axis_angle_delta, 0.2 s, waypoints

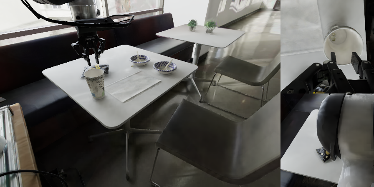R 447 79 179, 0 0 -100, -100 6 0, 34. Camera 222 -534 442, 51 64 -57, 78 -63 -1

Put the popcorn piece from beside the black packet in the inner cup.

position: -0.8 -0.3 3.1; rotation: -0.73 -0.02 -0.68 0.7; gripper: 7.4
